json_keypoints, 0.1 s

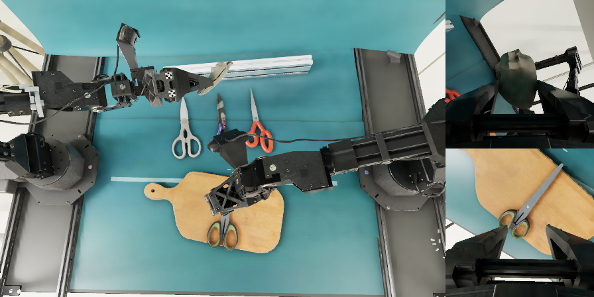R -89 -15 135, -9 26 -96, 42 -87 -27, 53. L 122 47 304, 22 -97 -9, -46 -18 87, 54. Camera -168 2 806, 29 1 -96, 2 -100 -1
{"right": {"points": [-78.2, -45.6, 250.9, -104.2, 16.7, 145.2, -73.1, -46.8, 125.5]}, "left": {"points": [95.7, 163.8, 314.6, 105.5, 40.5, 336.2, 139.1, 54.1, 271.9]}}

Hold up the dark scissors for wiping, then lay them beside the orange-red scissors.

{"right": {"points": [-95.3, -27.9, 229.0, -112.1, 24.4, 116.9, -93.1, -40.5, 104.8]}, "left": {"points": [114.8, 151.7, 318.7, 130.8, 32.2, 330.7, 142.0, 35.1, 300.2]}}
